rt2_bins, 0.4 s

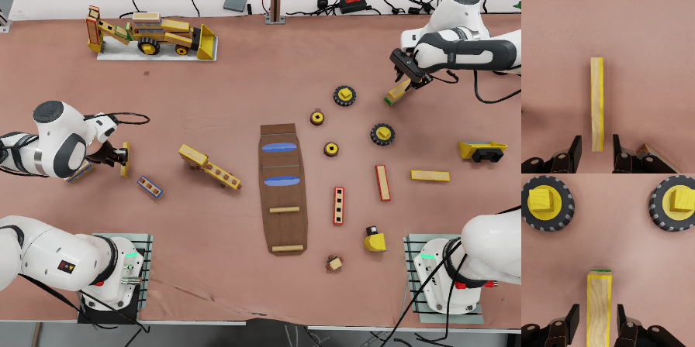R 599 -449 98, -4 4 -100, 80 59 0, 44. L 314 539 76, 1 0 -100, 6 -100 0, 37. Camera -49 27 1057, 31 3 -95, 0 -100 -3

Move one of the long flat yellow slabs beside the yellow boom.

0 128 128 128 128 128 128 131 128 128 128 128 128 128 147
